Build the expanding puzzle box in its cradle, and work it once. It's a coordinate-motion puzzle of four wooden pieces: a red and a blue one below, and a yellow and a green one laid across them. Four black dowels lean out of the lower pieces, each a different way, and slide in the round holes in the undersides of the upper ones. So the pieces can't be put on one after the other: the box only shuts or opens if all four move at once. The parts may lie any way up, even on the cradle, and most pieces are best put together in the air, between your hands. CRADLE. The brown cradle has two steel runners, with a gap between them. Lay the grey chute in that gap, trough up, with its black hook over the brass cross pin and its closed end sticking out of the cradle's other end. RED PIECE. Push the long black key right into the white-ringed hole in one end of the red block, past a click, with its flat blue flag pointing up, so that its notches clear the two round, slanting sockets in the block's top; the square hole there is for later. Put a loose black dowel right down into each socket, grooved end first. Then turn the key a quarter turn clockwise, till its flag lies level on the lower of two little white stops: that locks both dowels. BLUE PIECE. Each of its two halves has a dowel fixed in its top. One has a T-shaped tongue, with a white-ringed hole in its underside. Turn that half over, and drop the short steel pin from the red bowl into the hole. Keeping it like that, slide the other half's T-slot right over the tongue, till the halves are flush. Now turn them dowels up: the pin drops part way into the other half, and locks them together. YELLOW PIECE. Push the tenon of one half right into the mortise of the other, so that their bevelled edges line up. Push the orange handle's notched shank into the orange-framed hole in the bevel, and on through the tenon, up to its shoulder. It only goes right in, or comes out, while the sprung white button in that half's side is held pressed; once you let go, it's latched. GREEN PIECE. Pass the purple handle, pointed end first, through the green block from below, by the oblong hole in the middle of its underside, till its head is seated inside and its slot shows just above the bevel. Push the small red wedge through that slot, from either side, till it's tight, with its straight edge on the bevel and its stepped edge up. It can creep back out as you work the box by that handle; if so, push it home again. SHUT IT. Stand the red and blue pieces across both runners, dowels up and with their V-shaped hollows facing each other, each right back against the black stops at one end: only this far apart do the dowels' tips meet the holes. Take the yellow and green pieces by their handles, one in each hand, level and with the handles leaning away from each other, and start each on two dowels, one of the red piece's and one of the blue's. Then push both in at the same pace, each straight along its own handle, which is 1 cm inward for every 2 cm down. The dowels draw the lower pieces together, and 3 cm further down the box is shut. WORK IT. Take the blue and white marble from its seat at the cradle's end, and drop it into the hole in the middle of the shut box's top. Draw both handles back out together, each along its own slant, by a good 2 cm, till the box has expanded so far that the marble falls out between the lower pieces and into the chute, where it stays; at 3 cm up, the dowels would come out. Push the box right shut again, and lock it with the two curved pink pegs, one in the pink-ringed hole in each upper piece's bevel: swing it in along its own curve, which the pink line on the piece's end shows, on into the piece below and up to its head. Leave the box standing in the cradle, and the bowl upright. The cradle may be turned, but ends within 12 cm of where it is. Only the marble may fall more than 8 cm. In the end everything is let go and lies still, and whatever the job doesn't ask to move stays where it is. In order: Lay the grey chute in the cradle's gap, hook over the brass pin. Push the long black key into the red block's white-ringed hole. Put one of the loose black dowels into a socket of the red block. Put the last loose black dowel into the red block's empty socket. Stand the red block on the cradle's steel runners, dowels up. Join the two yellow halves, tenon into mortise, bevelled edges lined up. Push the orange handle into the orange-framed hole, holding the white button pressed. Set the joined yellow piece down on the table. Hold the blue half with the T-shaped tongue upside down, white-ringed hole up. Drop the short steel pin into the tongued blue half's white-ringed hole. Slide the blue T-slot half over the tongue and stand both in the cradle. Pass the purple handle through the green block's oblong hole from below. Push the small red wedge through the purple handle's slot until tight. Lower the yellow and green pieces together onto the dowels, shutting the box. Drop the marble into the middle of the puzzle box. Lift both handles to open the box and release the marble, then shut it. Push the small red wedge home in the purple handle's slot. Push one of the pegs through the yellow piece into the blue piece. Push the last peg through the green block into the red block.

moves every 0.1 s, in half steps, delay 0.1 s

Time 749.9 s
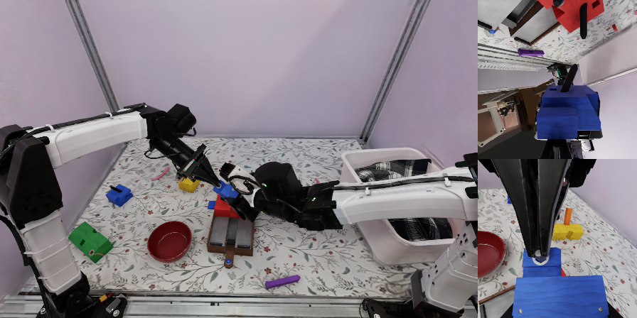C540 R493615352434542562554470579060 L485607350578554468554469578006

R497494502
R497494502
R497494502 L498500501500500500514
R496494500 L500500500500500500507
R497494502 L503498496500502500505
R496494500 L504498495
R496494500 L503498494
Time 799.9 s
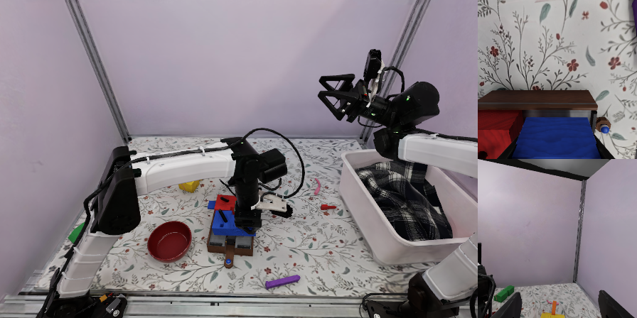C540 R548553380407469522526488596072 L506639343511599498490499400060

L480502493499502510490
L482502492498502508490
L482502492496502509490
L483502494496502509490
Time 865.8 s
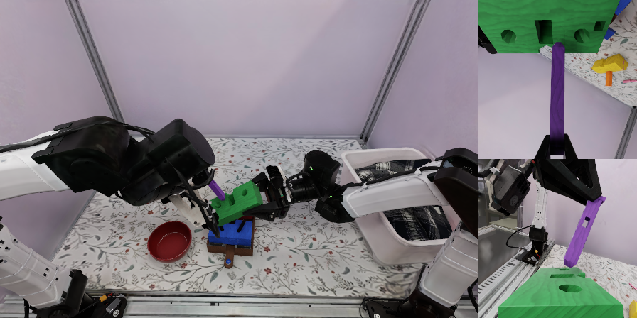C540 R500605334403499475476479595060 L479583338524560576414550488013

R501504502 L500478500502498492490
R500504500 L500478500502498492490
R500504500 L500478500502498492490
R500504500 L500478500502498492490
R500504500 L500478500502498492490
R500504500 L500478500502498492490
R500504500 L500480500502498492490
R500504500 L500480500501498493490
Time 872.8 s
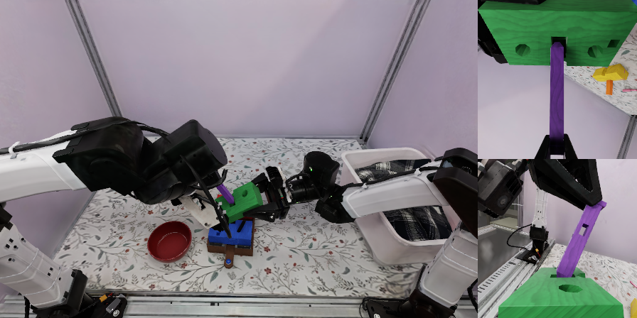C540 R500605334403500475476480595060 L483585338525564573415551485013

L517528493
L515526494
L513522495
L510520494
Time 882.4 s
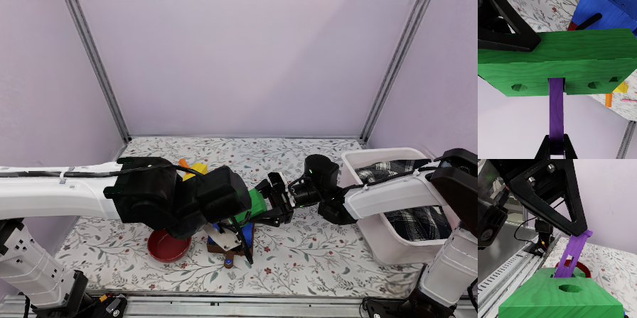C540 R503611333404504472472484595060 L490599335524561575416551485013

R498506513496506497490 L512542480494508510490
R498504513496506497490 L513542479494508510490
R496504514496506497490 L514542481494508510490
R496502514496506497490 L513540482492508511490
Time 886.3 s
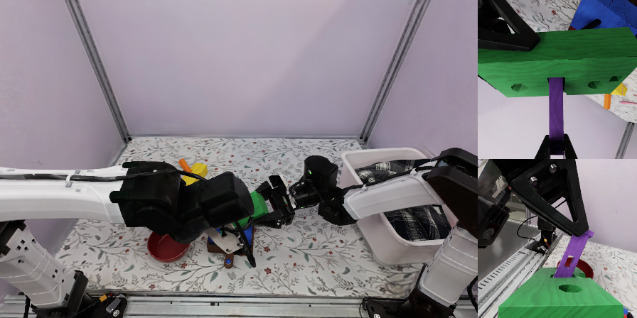C540 R503612333405505470470483594060 L491600334523561575416552484013

R503520501492502493490 L496496500
R503520501492502493490 L496496500
R503520501492500493490 L496496500
R503520498492500493490 L496496500
R503516501493500495490 L496496500
R503514501495502496490 L496498500500500500490
R501512497 L496500500
R500510496496500497490 L496500500499500498490
R500506496 L497502499498498497490
R500504496498500501490 L497502499
R500502496 L497504499497498495490
R498500497499500503490 L497504499496498493490
R498498497 L497504499496498493490
R498498497 L497504499496498493490
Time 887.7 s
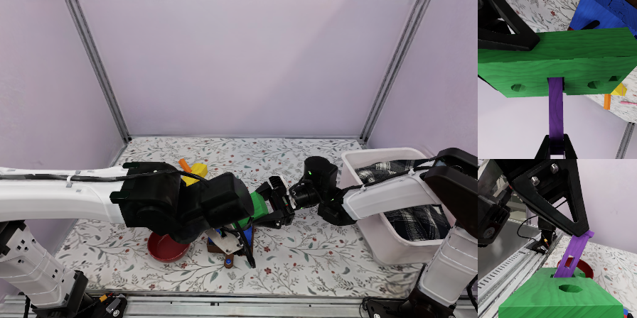C540 R503613333405504470469482594060 L491601334523562575416551484013

R500496496 L497500499498498492490
R500496496 L497500499498498492490
R498494497 L497500499498498492490
R498492497 L497498499498498492490
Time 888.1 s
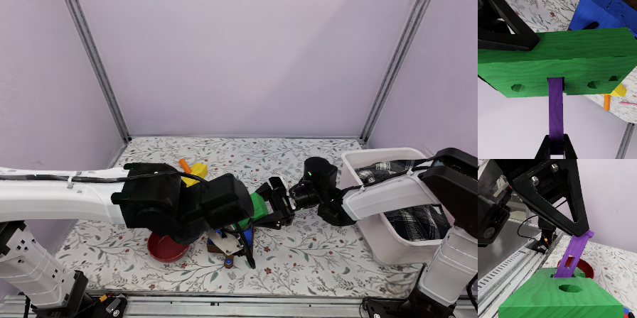C540 R504613332405504470469482594060 L491601334523562575416551484013

R498492497 L497498499498498492490
R498492497 L496498500498498492490
R498492497 L496498500497498495490
R498492497 L496498500497498495490
R498492497 L497496499499498494490
R498492497 L497496499498498492490
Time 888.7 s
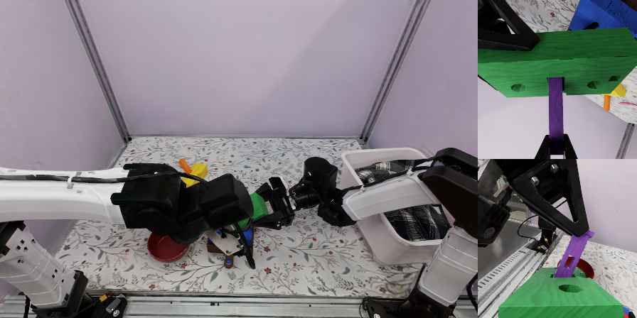C540 R504614332405504470469483594060 L491602334524562575416551484013

R498492497 L497496499498498492490
R498492497 L496498500499498494490
R497494499 L496498500499498494490
R497494499 L496498500497498495490
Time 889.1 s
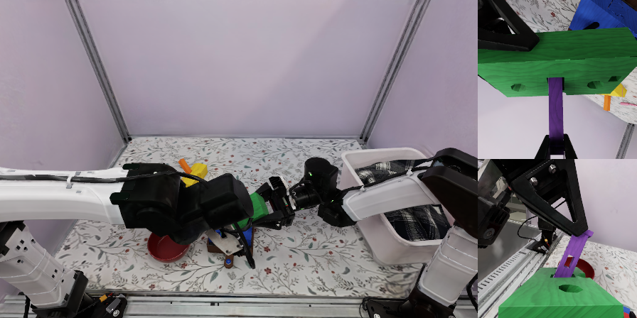C540 R504613332405504470470484594060 L491601334524562575416552484013

R498494501 L497498499497498495490
R498496501 L497498499497498495490
R500494500 L497498499497498495490
R498496501 L497498499497498495490
R500496500 L497498499497498495490
R500496500 L497500499497498495490
R498496501 L497500499497498495490
R500496500 L498500501499498494490
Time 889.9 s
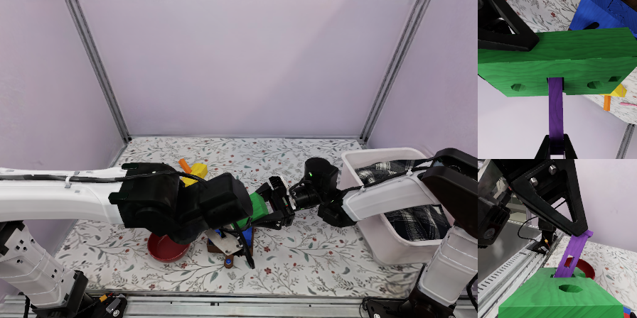C540 R504613332405504470470484594060 L491601334524562575416552484013

L498500501499496494490
L498500501500496496490
hold
hold
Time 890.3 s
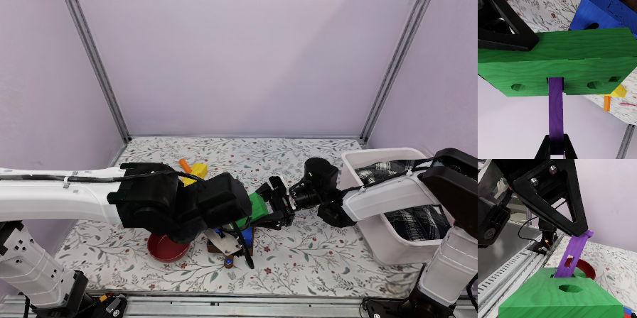C540 R503613332405504470469485594060 L491601334524562574416552484013

L498504501495496496490
L498506501490494494490
L498506501491496496490
L500506500493496495490
L503506498494498497490
R498496501 L504506495494498497490
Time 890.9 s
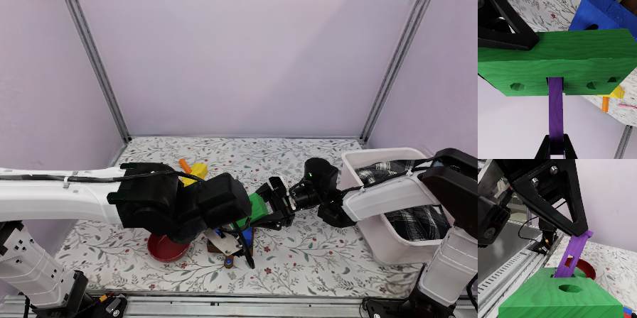C540 R503613332405504470469484594060 L491601333524563574417553483013

L507510496494498497490
L509512495494500497490
R499496503 L510514494494500497490
R498496501 L511516496495500498490
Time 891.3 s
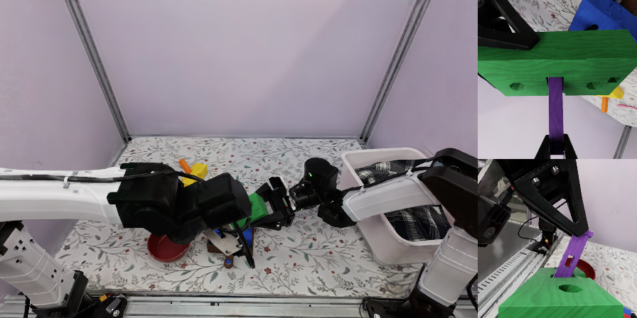C540 R503613332405504469469484594060 L490602333524563574417553482013

L513518495495500498490
R498496501 L515522494495500498490
R498496501 L517524493495500498490
R498496501 L518526492495500498490
R499496503 L518530492493500499490
R499496503 L520532491495500498490
R499496503 L523534492495500498490
R499496503 L523534492495500498490
R499494503 L525536491495500498490
R499492503 L526536490495500498490
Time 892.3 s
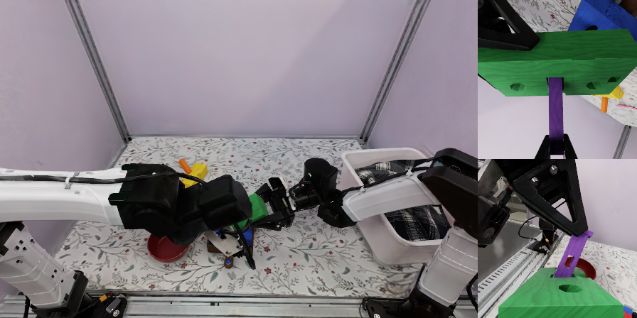C540 R503614332405504469469484594060 L491602333524563574417553482013

R499492503 L526538490493500499490
R499492503 L529540491492500498490
R499490503 L529540491492500498490
R499490503 L529540491494500497490
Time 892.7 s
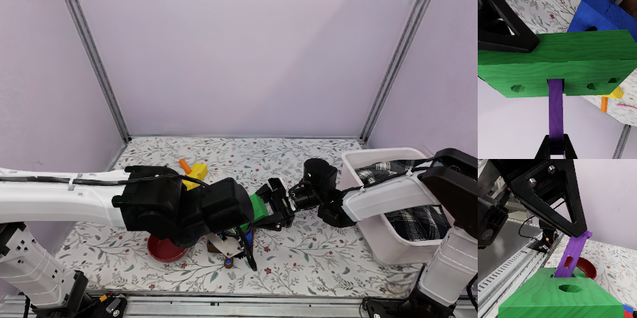C540 R503614332405505469469485594060 L491603333523562575417552482013

R499488503 L531542490494500497490
R499488503 L500500500500500500490
R499488503
R499488503
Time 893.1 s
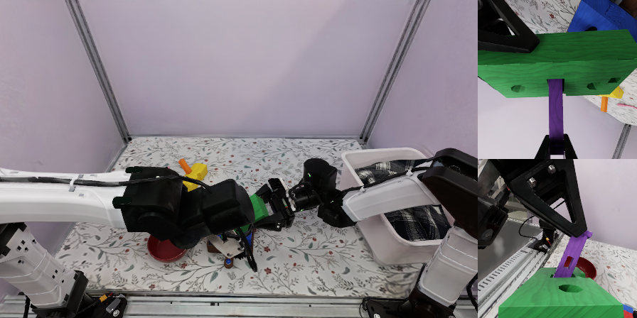C540 R504614332405505469469484594060 L491603333523562575417552482013

R499488503
R498494501 L503502501
R500498500 L500502504495500496490
R500500500504500503490 L500504504495500496490
R500502500504500503490 L500508504495500496490
R500504500504500503490 L500510504494500497490
R498502501 L500512504493500495490
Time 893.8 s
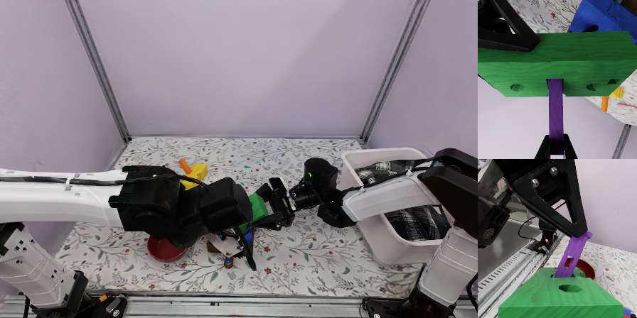C540 R503613332405504469469483594060 L491602333524562575417553482013

R497500499505500504490 L500512504493500495490
R496500500506500506490 L500514504492500493490
R496498500505500504490 L501514502493500495490
R494496501505500504490 L503514498494500497490
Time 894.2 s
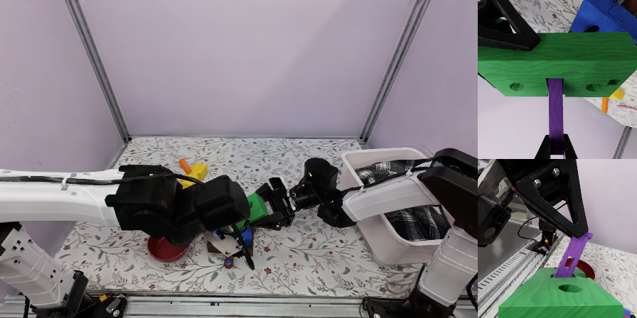C540 R503613332405503469469482594060 L490602333525562574418554482013

R494492501504500503490 L505510497496500500490
R492490502503500501490 L505510497
R490488503 L504508500498498501490
R489486504500500500490 L506508499
R489484504503500501490 L505508502
R489482504505500504490 L505510504496498497490
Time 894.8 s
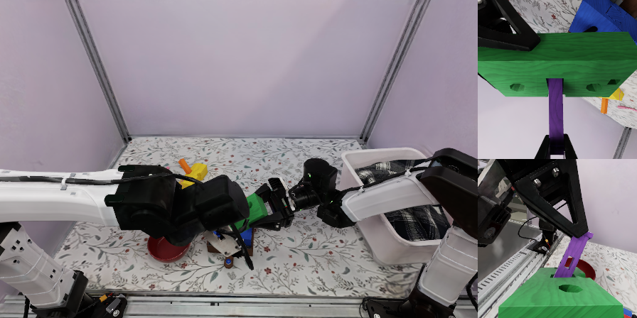C540 R503613332405504469469483594060 L490602333525562574418554482013

R489480504506500506490 L506510506494498497490
R487476505508500507490 L503510505493498495490
R486476508508500507490 L504510503494500497490
R486474508508500507490 L506510499494500497490
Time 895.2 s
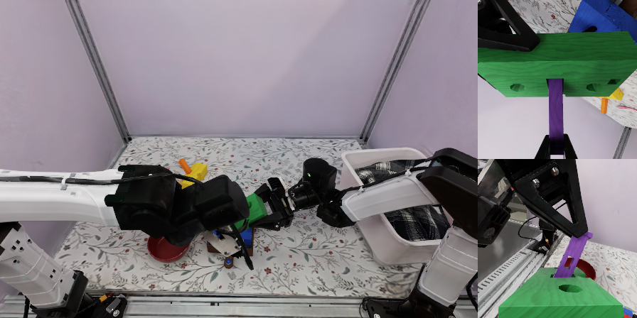C540 R503613332405504469469483594060 L490602333525562574418554482013

R484474509505500504490 L508510498497500499490
R483474507503500501490 L510512497
R483472507 L509512500498500501490
R485474506 L510512497
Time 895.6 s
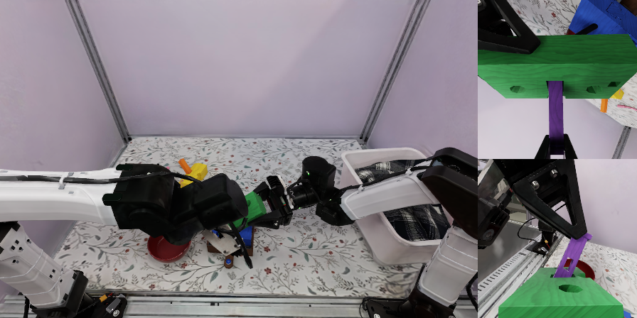C540 R502612332405504469469483594060 L490602333525562574418554482013

R487476505 L509512500
R489476504506502506490 L508514502495498498490
R488474507507502508490 L508514502494500497490
R488472507509502509490 L508516502493500495490
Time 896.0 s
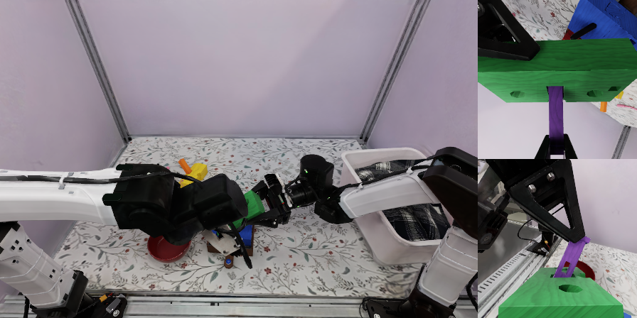C540 R501612332405504469468484594060 L489602333524562574418554482013

R488470507509502509490 L510514501493500495490
R486468508508502507490 L512514498494500497490
R486468508508502507490 L511514496494500497490
R486470508507502508490 L511512499494500497490
R490474506506502506490 L510512501494500497490
R491476505506500506490 L510512501494500497490
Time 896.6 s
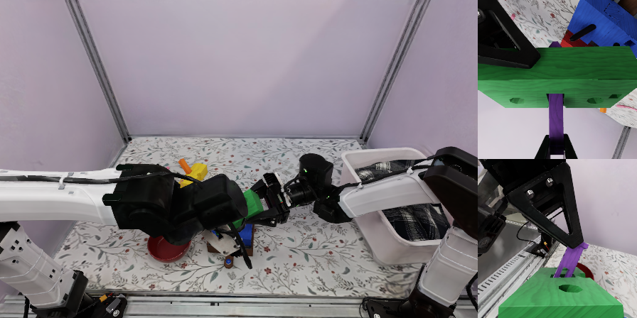C540 R500611333405504469469483593060 L489602333525562574418554482013

R491476505506500506490 L509512500495500496490
R491476505506500506490 L511512499495500496490
R490476503506500506490 L509512500495500496490
R490476503506500506490 L510512501494500497490
R490476503506500506490 L510512501494500497490
R491476505506500506490 L510512501495500496490
R491476505506500506490 L509512500495500496490
R491478505506500506490 L509512500495500496490
R493480504506500506490 L510512501494500497490
R493480504505500504490 L510514501494500497490
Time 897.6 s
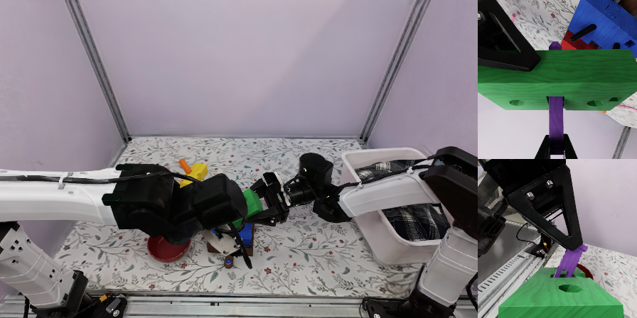C540 R500610333405504469469483593060 L489602333525562574418554482013

R493480504505500504490 L510514501494500497490
R493480504505500504490 L511514499494500497490
R493480504506500506490 L511514499494500497490
R493482504506500506490 L509514500494500497490
R495482503506500506490 L510514501494500497490
R495484503505500504490 L509514500494500497490
